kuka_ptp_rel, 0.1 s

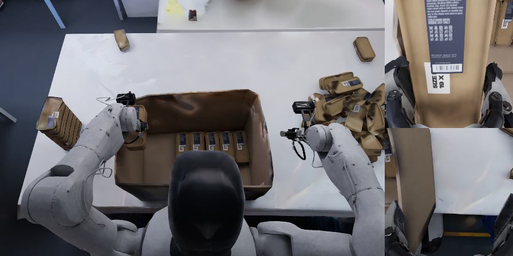R joints 108 -58 -104 -115 55 3 42, 399 -400 439, 49 0 -87, 1 -100 0, 119. L joints -85 -76 82 -109 -82 13 -39, 442 245 418, 35 1 -94, 5 -100 0, 87. Camera -15 12 1351, 44 0 -90, -1 -100 0

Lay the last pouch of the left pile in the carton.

R: GRIP(120.2)
L: PTP_REL {A1 3.15, A2 -1.01, A3 -1.44, A4 0.14, A5 -1.33, A6 0.79, A7 3.17}
L: GRIP(59.6)
